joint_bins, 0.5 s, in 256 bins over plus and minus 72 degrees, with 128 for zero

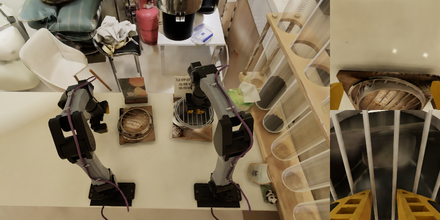R joints 14 105 98 -84 -4 16, 321 -136 159, -3 6 -100, -3 -100 -6, 24. L joints 17 103 78 -68 11 -80, 307 289 85, 0 -20 -98, 99 12 -2, 92. Camera -126 -25 905, 52 3 -86, 1 -100 -2

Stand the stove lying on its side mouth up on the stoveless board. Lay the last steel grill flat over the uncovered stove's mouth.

127 129 139 119 128 127 106 129 126 127 131 128 128 252
